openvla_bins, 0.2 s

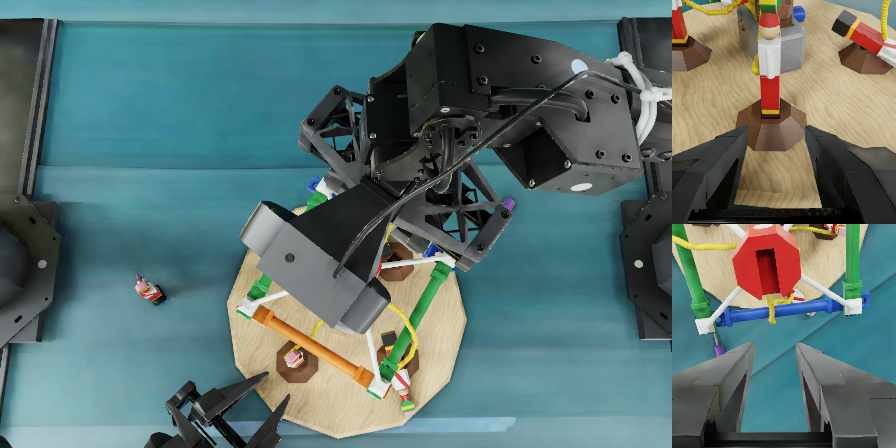R 40 -9 489, -7 28 96, -79 -61 12, 24. L -76 198 702, 69 -62 38, 72 66 -21, 33. Camera 775, 1 -28 -96

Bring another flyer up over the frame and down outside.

128 128 128 128 128 128 93 128 128 128 128 128 129 123
